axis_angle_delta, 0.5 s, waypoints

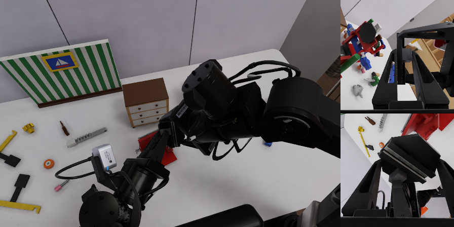R 264 -38 241, 43 46 -78, -60 -51 -62, 67. L 257 -10 249, 77 -63 6, -42 -44 79, 17. Camera 58 25 663, 51 -13 -85, -26 -97 0

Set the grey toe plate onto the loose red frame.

right position: -0.8 -0.8 1.2; rotation: -0.39 0.76 0.51 0.3; gripper: 7.7
left position: 0.1 0.0 0.0; rotation: 0.93 0.35 0.09 0.4; gripper: 0.0
